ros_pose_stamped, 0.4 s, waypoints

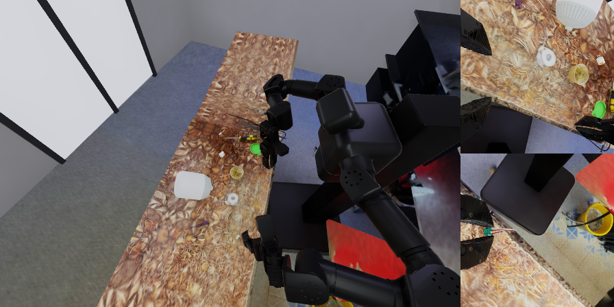R 253 -10 15, -17 28 -95, 84 54 1, 14. L 341 353 134, 15 -55 -82, -97 -26 0, 63. Camera 430 531 984, 4 -53 -85, -100 -7 0
right_pose: {position: {x: 0.2529, y: -0.0100, z: 0.0149}, orientation: {x: -0.475, y: -0.864, z: -0.083, w: 0.144}}
right_gripper: {position: 0.0136}
left_pose: {position: {x: 0.3407, y: 0.3525, z: 0.1336}, orientation: {x: 0.757, y: -0.580, z: 0.238, w: 0.184}}
left_gripper: {position: 0.0629}

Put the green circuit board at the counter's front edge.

right_pose: {position: {x: 0.2529, y: -0.0109, z: 0.0139}, orientation: {x: -0.475, y: -0.865, z: -0.080, w: 0.142}}
right_gripper: {position: 0.0286}
left_pose: {position: {x: 0.3407, y: 0.3523, z: 0.1335}, orientation: {x: 0.757, y: -0.580, z: 0.237, w: 0.184}}
left_gripper: {position: 0.0637}
